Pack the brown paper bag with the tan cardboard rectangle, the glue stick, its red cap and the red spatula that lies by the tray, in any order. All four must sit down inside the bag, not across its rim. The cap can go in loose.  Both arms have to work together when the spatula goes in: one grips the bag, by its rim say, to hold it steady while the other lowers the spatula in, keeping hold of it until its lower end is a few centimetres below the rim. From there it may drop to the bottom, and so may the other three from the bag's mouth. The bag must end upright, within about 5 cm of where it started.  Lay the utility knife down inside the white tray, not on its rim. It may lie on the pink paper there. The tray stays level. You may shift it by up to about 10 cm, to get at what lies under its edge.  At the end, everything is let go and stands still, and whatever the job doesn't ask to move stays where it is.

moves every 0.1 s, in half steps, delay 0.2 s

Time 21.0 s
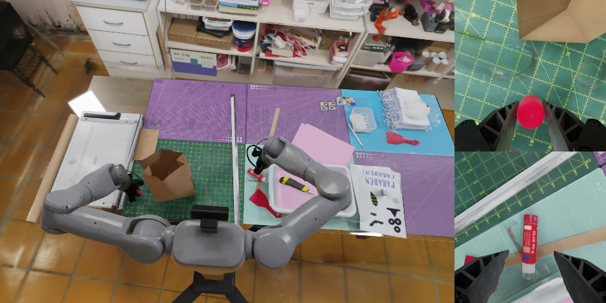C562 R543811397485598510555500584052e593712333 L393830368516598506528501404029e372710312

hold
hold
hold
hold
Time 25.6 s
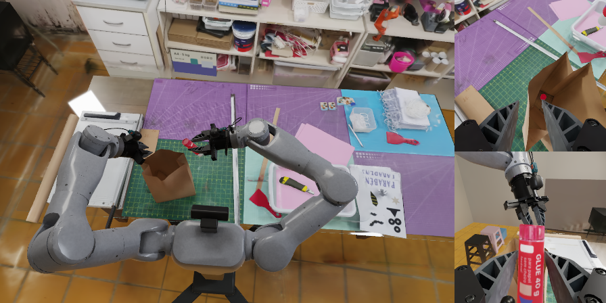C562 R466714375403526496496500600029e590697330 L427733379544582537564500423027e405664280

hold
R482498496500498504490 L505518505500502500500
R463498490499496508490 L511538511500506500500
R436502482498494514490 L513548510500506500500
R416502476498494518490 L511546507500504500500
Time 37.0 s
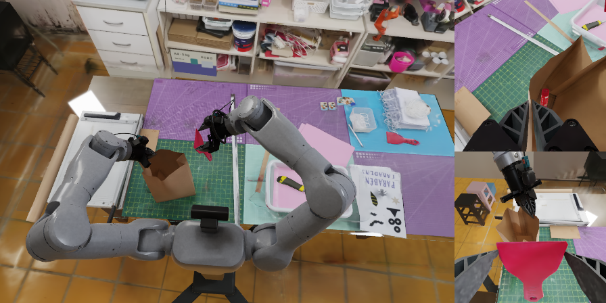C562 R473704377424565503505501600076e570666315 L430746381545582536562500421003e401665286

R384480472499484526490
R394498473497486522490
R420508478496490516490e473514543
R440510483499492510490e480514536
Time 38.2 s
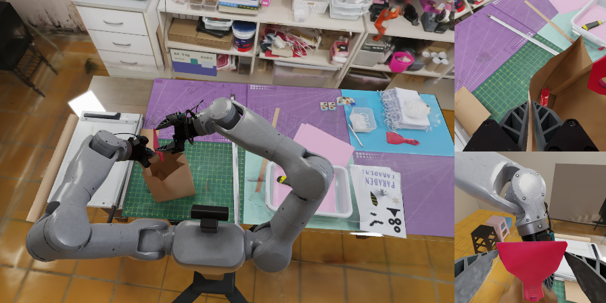C562 R441694370409541491489500599076e560669328 L430746381545582536562500421003e401665286

R498516500
R498530500500498502490
R500552500498500504490
R504564502
R504570500498500504490
R502566500
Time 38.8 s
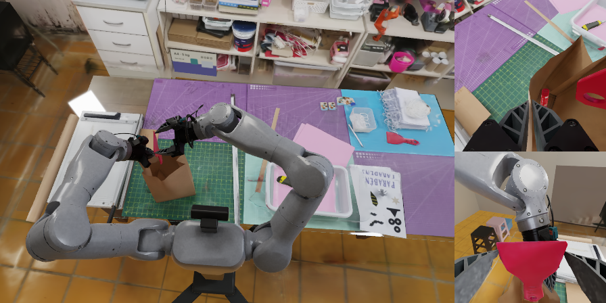C562 R440701369408539490489499599076e561670329 L430746381545582536562500421003e401665286

R504556500498500504490
R504542500e512522520
R504522500498500500514
R500506500498500500508
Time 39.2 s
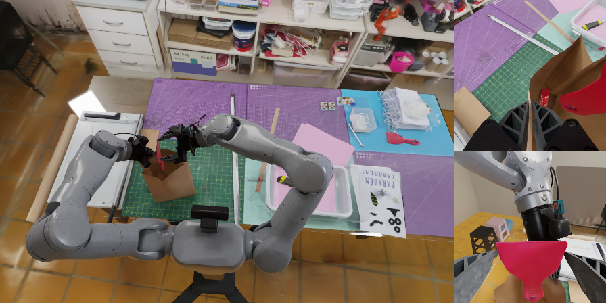C562 R441713369407536490489499599076e563674332 L430746381545582536562500421003e401665286

R500498500500500502506
hold
hold
hold
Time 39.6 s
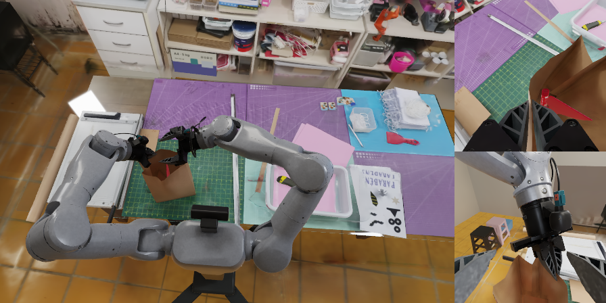C562 R441714369407536489489500599082e564675334 L430746381545582536562500421003e401665286

hold
hold
hold
hold
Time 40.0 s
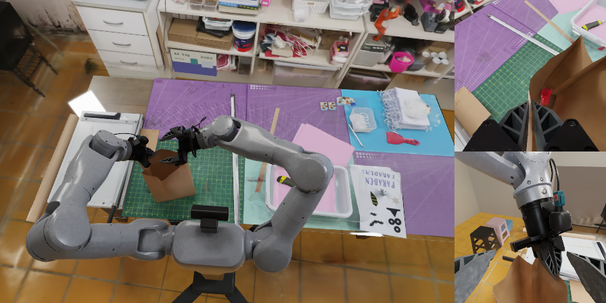C562 R441714369407535489489500599082e564676334 L430746381545582536562500421004e401665286

hold
hold
hold
hold
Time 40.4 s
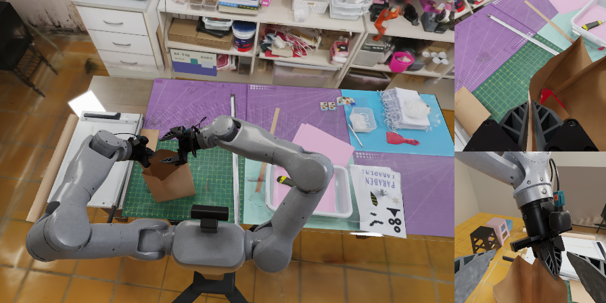C562 R441714369407535489489500599082e564676334 L430746381545582536562500421003e401665286

hold
hold
hold
hold
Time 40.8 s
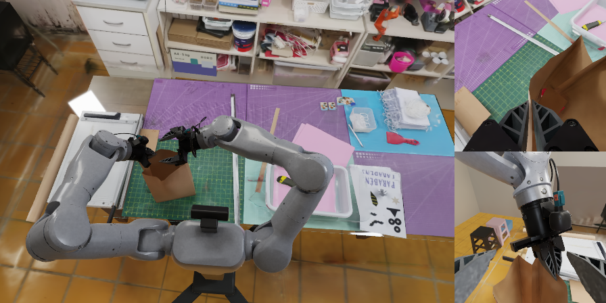C562 R441714369407535489489500599082e564676334 L430746381545582536562500421003e401665286

hold
hold
hold
hold
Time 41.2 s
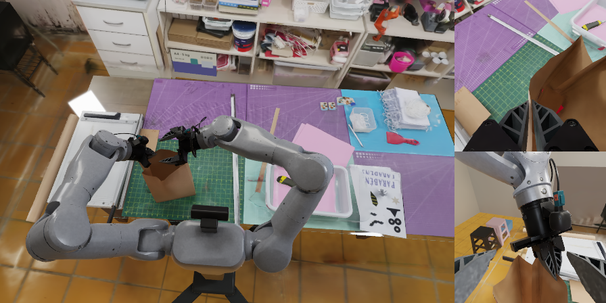C562 R441714369407535489489500599082e564676334 L430746381545582536562500421003e401665286

R518500502 L500500500500500500524
R534500504 L500500500500500500524
R561498509 L500500500500500500517
R581498512
R605496517 L496480498
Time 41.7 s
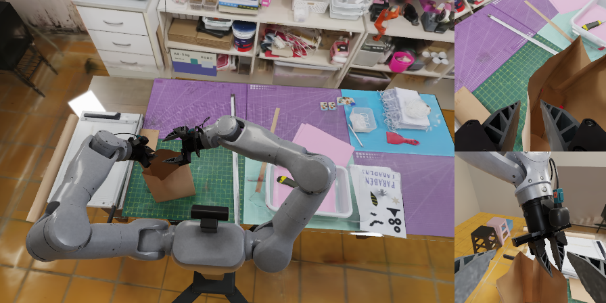C562 R445715369407536489488500599082e568676332 L430746381545582536562500421025e402665286

R617496518 L493460495
R607494517 L481444490502500500509
R593494515e560536469 L476438483502500500509
R567496510e543530479 L457444473502498500536
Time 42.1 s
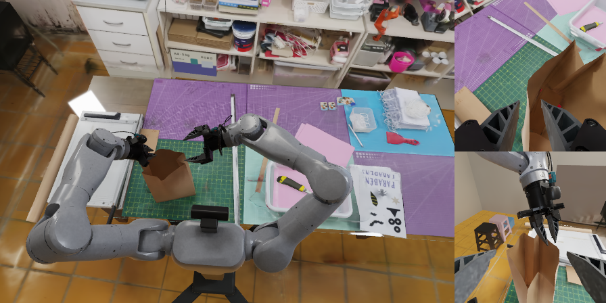C562 R465715372407536489488500599082e579680326 L429741380545582535561500421027e403665284

R547494510 L444452463502498500532
R524498505 L450464466500498500537
R510498503 L461472473502498500521
L480486485502500500511
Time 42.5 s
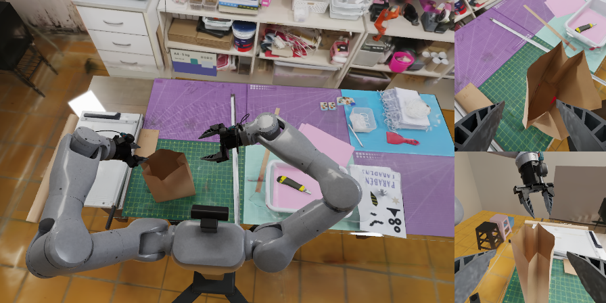C562 R477714373407535489488500599082e587685322 L421731374545582535561500421067e405665277

L493494495
L498500500
hold
hold
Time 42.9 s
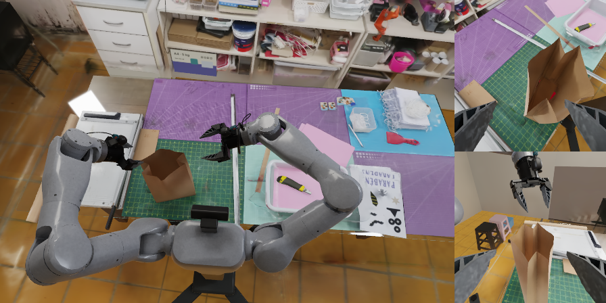C562 R478714373407535489489500599082e588685321 L417728371545582536561501421082e405666274

hold
hold
hold
hold
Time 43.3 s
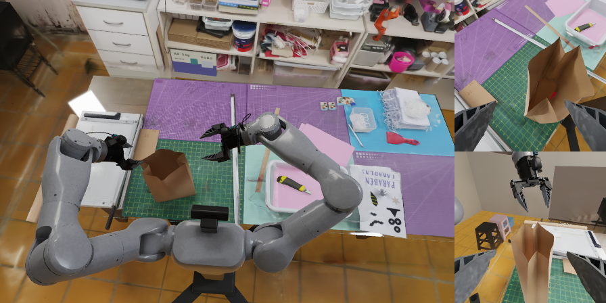C562 R478714373407535489489500599082e588685321 L417728371545582536561501421082e405666274

hold
hold
hold
hold
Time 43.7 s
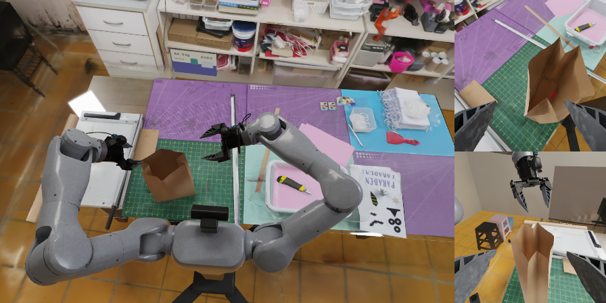C562 R478714373407535489489500599082e588685321 L417728371545582536561501421082e405666274

hold
hold
hold
hold
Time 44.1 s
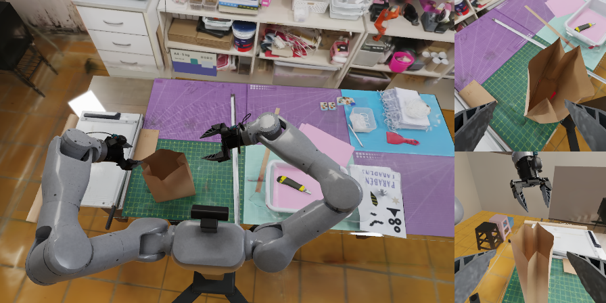C562 R478714373407535489489500599082e588685321 L417728371545582536561501421082e405666274

done
